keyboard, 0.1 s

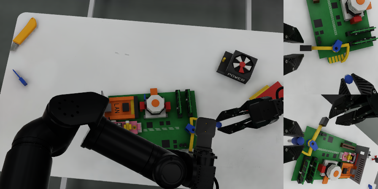R 245 1037 239, -67 74 -9, -29 -14 95, 18. L 152 1056 136, 4 97 25, 99 0 -16, 24. Camera 1158, 0 95 31, 100 0 0

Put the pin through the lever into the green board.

R> a11 r2 w1 k2 e2 j3 x14
